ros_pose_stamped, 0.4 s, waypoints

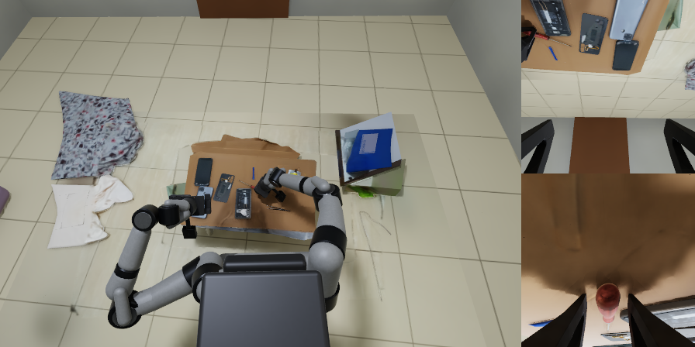R 471 24 14, 21 36 -91, -86 51 0, 33. L 281 247 327, 58 0 -81, -1 100 0, 89. Camera -118 -5 1226, 49 2 -87, -1 -100 -2
right_pose: {position: {x: 0.4713, y: 0.0244, z: 0.0140}, orientation: {x: -0.483, y: 0.849, z: 0.108, w: 0.186}}
right_gripper: {position: 0.0332}
left_pose: {position: {x: 0.2810, y: 0.2474, z: 0.3273}, orientation: {x: -0.003, y: 0.952, z: 0.001, w: 0.307}}
left_gripper: {position: 0.0892}

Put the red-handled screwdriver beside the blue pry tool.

right_pose: {position: {x: 0.4724, y: 0.0260, z: 0.0152}, orientation: {x: -0.482, y: 0.849, z: 0.103, w: 0.189}}
right_gripper: {position: 0.0289}
